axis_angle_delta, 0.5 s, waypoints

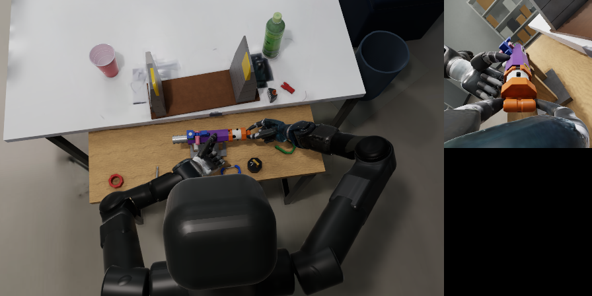R 444 -131 65, -3 99 -10, 73 -5 -69, 31, tips -20 94 157, -25 148 172, -25 101 110, -42 106 103, -57 111 98. L 444 -21 65, 85 -53 0, 3 4 -100, 41, tips 7 89 166, 4 142 182, 26 102 112, 42 102 104, 58 110 101. Camera 7 -12 1219, 32 -2 -95, -11 -99 -1

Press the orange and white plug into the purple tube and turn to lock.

right position: -0.1 1.0 -0.1; rotation: -0.41 0.90 0.14 0.5; gripper: 0.0; thumb: 0.0 0.0 0.0; index: 0.0 0.0 0.0
left position: 0.0 0.0 0.0; rotation: 0.41 0.53 0.74 0.1; gripper: 0.0; thumb: 0.0 0.0 0.0; index: 0.0 0.0 0.0
